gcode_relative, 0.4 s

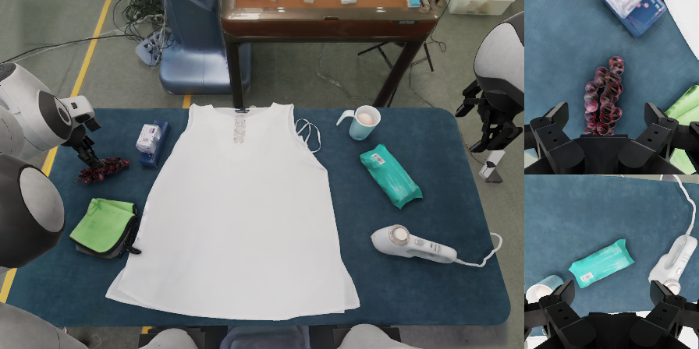R 466 -444 306, -5 -1 -100, -100 -2 5, 85. L 542 500 99, -2 -2 -100, -84 -54 3, 85. Camera 151 3 837, 39 0 -92, -2 -100 -1

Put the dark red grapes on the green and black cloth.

T2 G91 G1 X-4.6 Y9.8 Z-11.0 A0.3 B0.0 C-1.0 S85.0
